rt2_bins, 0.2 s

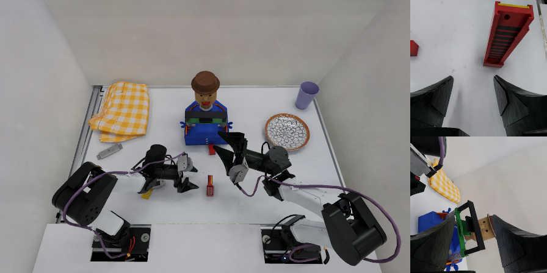R 264 -43 250, 25 96 15, 31 -22 92, 61. L 216 40 52, 8 -93 -35, -100 -9 3, 68. Camera -139 -17 935, 53 2 -85, 1 -100 -2

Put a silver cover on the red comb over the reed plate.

0 128 128 128 128 128 128 89 141 136 132 138 131 139 74
